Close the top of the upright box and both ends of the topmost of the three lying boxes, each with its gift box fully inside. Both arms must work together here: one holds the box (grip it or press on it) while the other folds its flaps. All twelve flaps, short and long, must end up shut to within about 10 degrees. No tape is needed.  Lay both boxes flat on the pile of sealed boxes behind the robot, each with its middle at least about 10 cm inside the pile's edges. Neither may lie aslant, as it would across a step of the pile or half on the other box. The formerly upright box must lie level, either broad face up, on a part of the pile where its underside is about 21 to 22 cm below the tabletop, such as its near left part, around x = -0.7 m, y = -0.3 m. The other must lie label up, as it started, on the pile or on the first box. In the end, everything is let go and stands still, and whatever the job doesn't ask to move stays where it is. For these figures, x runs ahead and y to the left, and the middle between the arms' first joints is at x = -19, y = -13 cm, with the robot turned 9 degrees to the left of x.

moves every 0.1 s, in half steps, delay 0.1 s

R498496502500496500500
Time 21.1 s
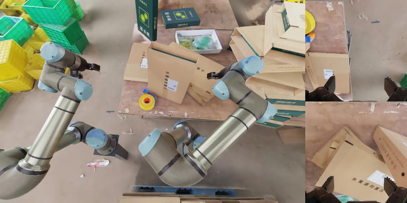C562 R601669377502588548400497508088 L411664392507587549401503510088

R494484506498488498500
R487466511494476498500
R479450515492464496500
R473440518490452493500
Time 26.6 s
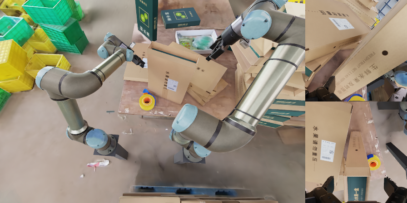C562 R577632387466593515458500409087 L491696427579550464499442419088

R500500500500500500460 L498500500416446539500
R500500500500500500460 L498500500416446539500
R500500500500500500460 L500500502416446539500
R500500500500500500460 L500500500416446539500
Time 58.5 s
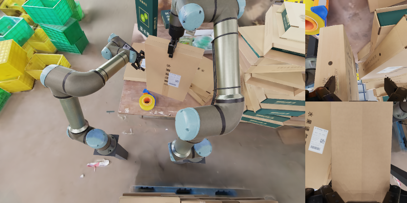C562 R532637396500600500463500407074 L497698429579550464547488587087

R492490465500486500490 L503504516512506493500
R492494467500488500490 L505504518510506493500
R492494467500488500490 L503504516512506495500
R494494470500490500490 L503502518510506495500
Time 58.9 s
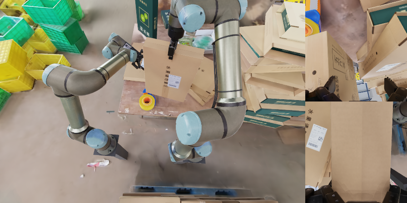C562 R531635391500600500471500404074 L498699431579549465550480584087

R492494467500488500490 L503504518512506495500
R492498467500486500490 L505504520512508493500
R492500465498486500490 L505504520514508493500
R492500467500486500490 L505504520512508493500
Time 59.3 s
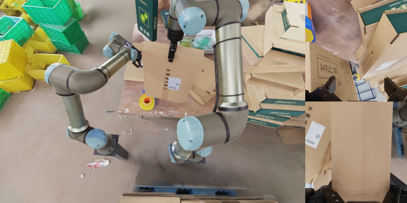C562 R529634385500600500478500402074 L499699434580549465553471580087

R492500467500486500490 L503504518512508493500
R492500467500486500490 L505504520514508493500
R492502467500486500490 L505504520514508493500
R492504465500484500490 L505504522516508493500
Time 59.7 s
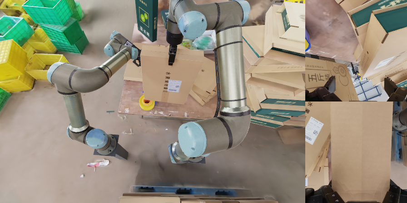C562 R528634380500600500487500401074 L500699438580549465556462574087

R492504465500484500490 L503506522516510493500
R493502476500488500490 L501506518512508495500
R493502476500488500490 L503506518510506495500
R494502472500484500490 L503506520512508493500
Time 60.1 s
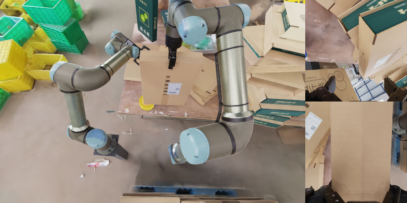C562 R527635374500600500496500400074 L501699441580549465558453566087

R494502466500482500490 L505506524517510491500
R494504466500482500490 L505506524519510491500
R495504478500490500490 L503506516510504495500
R495504478500488500490 L503506516512506495500
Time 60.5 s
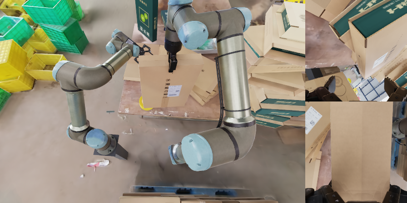C562 R526635369500600500506500400074 L502700445580548465559443558087

R493502478500486500490 L503506520512508493500
R492504467500480500490 L504506526519510491500
R494504470500484500490 L503506524517508491500
R494506468500484500490 L503506522517510491500
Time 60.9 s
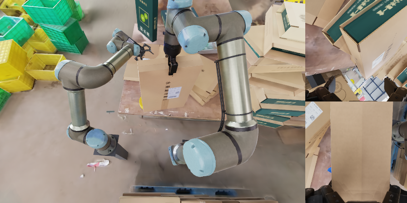C562 R525635364500600500515500401074 L502700448581548466559436549087

R494506470500482500490 L503508524519510491500
R492506467500480500490 L504508526519510491500
R494504472500484500490 L503508522516508493500
R494506472500484500490 L503508522516510493500
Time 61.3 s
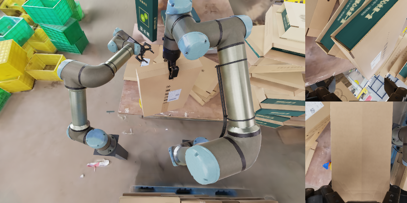C562 R524636359500600500526500404074 L503701452581547466558427537087

R496506470500482500490 L503508522517510491500
R494508468500480500490 L504510526521510491500
R496504474500484500490 L503510522517508491500
R496506474500484500490 L503508522516508493500
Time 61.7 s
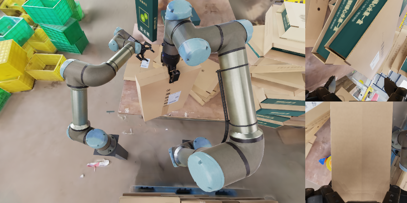C562 R522637353500600500538500407074 L504702457582547467555420523087

R496506472500482500490 L503510524517510491500
R494508466498480500490 L504510526521512491500
R496506474498484500490 L503510520516510493500
R496508474500484500490 L503508520516508493500
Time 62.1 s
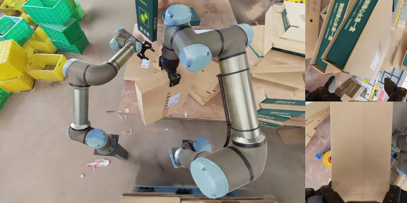C562 R522638348500600500547500412074 L505703460582547466553416512087

R496508472500482500490 L501510522517508491500
R494508468500478500490 L502512526521510489500
R495506476500484500490 L501510520516508493500
R496508474500484500490 L503510520516508493500
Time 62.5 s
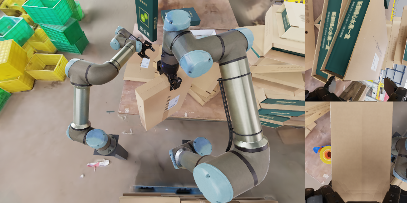C562 R521639343500600500557500418074 L506704464582546467548412499087

R496508474500484500490 L503510522516510493500
R496510468498480500490 L503512524521512489500
R495508476500484500490 L501510518516508493500
R496508474500484500490 L501512518516508493500
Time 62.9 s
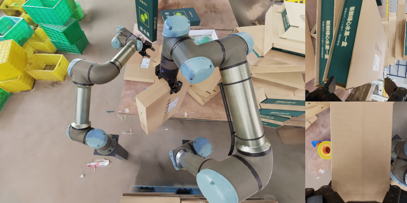C562 R520640339500600500565500424074 L507705467583546467543411486087

R496508474500482500490 L503512522516508493500
R496510468500480500490 L505514524521512491500
R497508476500484500490 L503510518516508493500
R496508474500484500490 L503510518516508493500
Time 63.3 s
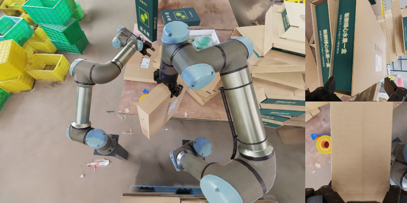C562 R520641334500600500573500432074 L507707471583546467538412473087

R496508474500482500490 L503512518517508491500
R496510468498480500490 L503516522521510489500
R497508476498484500490 L501512518516508493500
R497508476500484500490 L501512518516508493500
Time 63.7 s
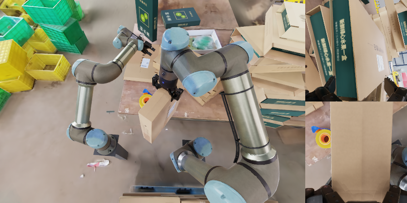C562 R519642329500600500580500441074 L508708474583545468531414460087

R496510472500482500490 L503512518516510493500
R496510468500480500490 L503516520521510491500
R495508476500484500490 L503512516516508493500
R496508474500484500490 L503512516516508493500
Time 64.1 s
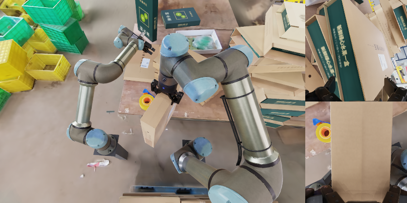C562 R518643324500600500586500450074 L509710477584545468525418449087

R496510474500484500490 L503512518517510491500
R496510468498480500490 L503514520521510491500
R498510474500484500490 L501514516516508493500
R496508474500484500490 L503514514516508493500
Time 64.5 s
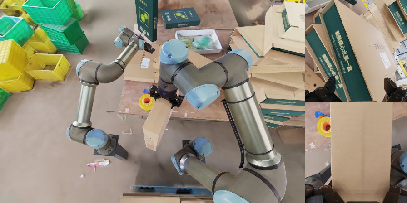C562 R518645319500600500591500459074 L510711480584544468517423438087

R496510472500484500490 L503514514516508493500
R496510468500480500490 L505514516519510491500
R498510472500482500490 L503512516516508493500
R496508474500484500490 L503514514517508491500
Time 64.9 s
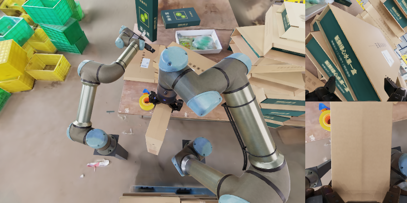C562 R517646314500600500595500470074 L511713482584544468510430429087

R496508474500484500490 L503514514519508491500
R494510468498482500490 L505516516521510491500
R496510472500482500490 L505514514516508493500
R496510472500484500490 L505516512516508493500
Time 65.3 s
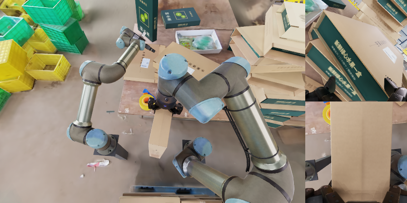C562 R516647309500600500598500480074 L512715485585543469502439421087

R498510470500484498490 L505514512516508493500
R496510468500482498490 L505514514518510493500
R496510470498482500490 L505514512516508493500
R496512470500482500490 L507516510516508493500
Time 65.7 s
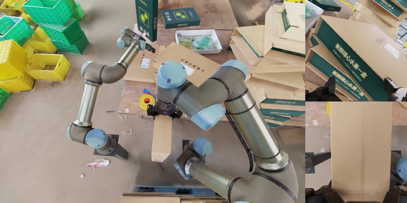C562 R515649303500600500600500491074 L513717487585543469495448415087

R494510470500484500490 L507516510519508491500
R496510468500484500490 L507516510518508493500
R496510470500484500490 L505514510518508493500
R497508476498488500490 L506512506510506495500
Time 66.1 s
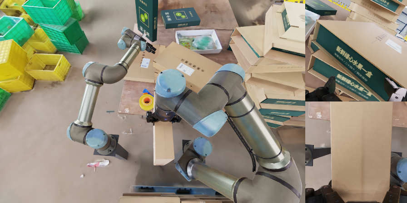C562 R515650298500600500600500501074 L514719489585542470489459410087

R495508478500488500490 L506514506510506495500
R495508476500488500490 L506512506512506495500
R494510468500484500490 L506514508516508493500
R496512468500486500490 L506514508516508493500
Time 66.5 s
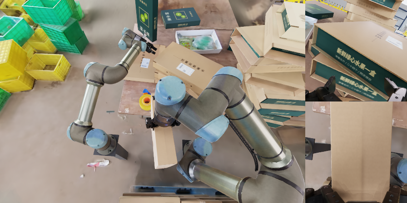C562 R514651293500600500600500510074 L515720490586542470483467407087

R498510472500488500490 L506514506512506495500
R496510472500488500490 L506512506512506495500
R496508472500488500490 L506514506512506495500
R496510470500488500490 L506514506514506495500
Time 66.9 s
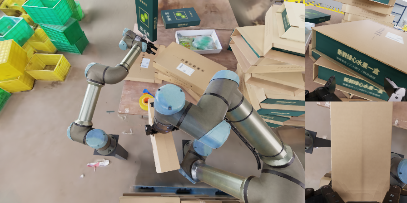C562 R513653288500600500598500518074 L516722492586542470478476405087

R496510472500488500490 L506514504512506495500
R496510472498490498490 L506512504512506495500
R495510476498490500490 L506514504510506497500
R497508484500494500490 L504508502506504498500
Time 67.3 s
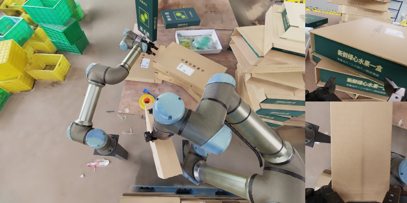C562 R513654282500600500597500525074 L517723493586541470474485405087

R499506486500494500490 L502508502504502498500
R499506486 L502510502504502496500
R497506482500494498490 L502510504506502496500
R497506482 L502510502506504498500
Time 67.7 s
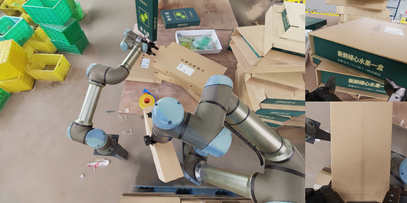C562 R512655280500600500596500528074 L518724493586541470472489405087

R497506486500494500490 L502508502506502498500
R497506488 L502510502
R497506488498496500490 L502510502504502498500
R499504488 L502504502
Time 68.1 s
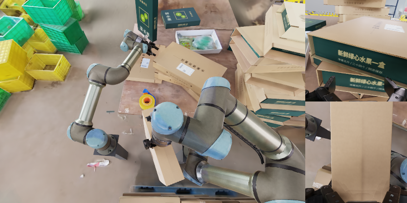C562 R512656277500600500595500531074 L518725494586541471471493405087

R499506490500496500490 L502506500504502498500
R499504490 L502506500
R498504492 L502506500502502498500
R498504494500498500490 L502500502
